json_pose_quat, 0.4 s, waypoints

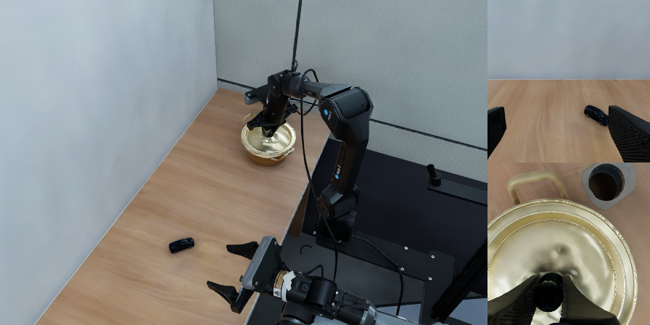R 269 -355 96, 19 -14 -97, -59 -81 0, 23. L 182 149 157, 98 -2 -22, -2 -100 2, 91. Camera -41 556 1007, 27 -62 -74, -92 -40 1
{"right": {"position": [0.269, -0.355, 0.096], "rotation": [0.039, 0.944, -0.308, 0.113], "gripper": 0.023}, "left": {"position": [0.182, 0.149, 0.157], "rotation": [0.012, 0.780, -0.001, 0.626], "gripper": 0.091}}

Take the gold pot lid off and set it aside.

{"right": {"position": [0.285, -0.311, 0.145], "rotation": [0.033, 0.963, -0.238, 0.123], "gripper": 0.000}}
